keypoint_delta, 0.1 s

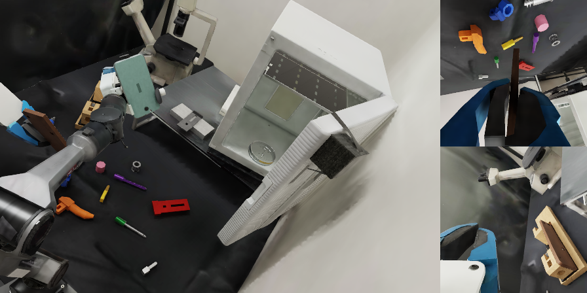R -113 541 757, -8 26 96, 53 83 -18, 0. L -225 683 578, 75 66 -6, 29 -25 92, 9. Camera 867, 26 66 71, 93 -37 0

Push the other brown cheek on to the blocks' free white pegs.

R505525531489515495487516493 L486496492497503500500503519
